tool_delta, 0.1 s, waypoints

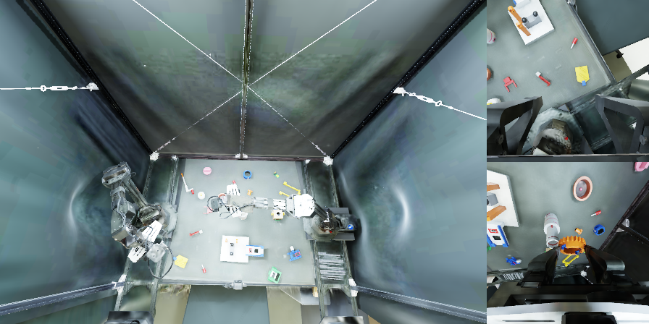R 5 1037 273, 14 96 24, -19 -21 96, 49. L -316 918 53, 29 95 -14, -52 3 -85, 64. Camera 1252, 3 90 43, 100 -3 0

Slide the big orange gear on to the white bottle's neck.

R494494504499494488490 L500500500499500500500
